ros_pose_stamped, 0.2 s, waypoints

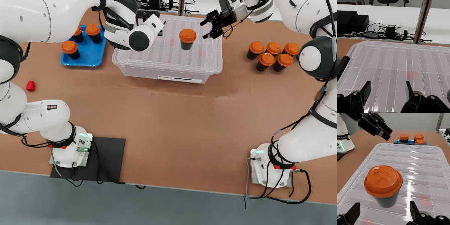R 576 -112 274, -15 80 -57, 98 19 0, 88. L 525 156 301, 77 4 -63, 6 -100 1, 64. Camera -202 -2 1038, 37 2 -93, 9 -100 1
right_pose: {position: {x: 0.5764, y: -0.1120, z: 0.2737}, orientation: {x: -0.565, y: -0.684, z: -0.294, w: 0.356}}
right_gripper: {position: 0.0878}
left_pose: {position: {x: 0.5249, y: 0.1560, z: 0.3006}, orientation: {x: -0.903, y: -0.031, z: -0.429, w: 0.009}}
left_gripper: {position: 0.0642}

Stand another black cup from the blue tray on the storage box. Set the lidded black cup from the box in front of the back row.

right_pose: {position: {x: 0.5715, y: -0.1287, z: 0.2586}, orientation: {x: -0.565, y: -0.685, z: -0.290, w: 0.355}}
right_gripper: {position: 0.0890}
left_pose: {position: {x: 0.5141, y: 0.2625, z: 0.3239}, orientation: {x: -0.877, y: -0.133, z: -0.456, w: 0.068}}
left_gripper: {position: 0.0894}
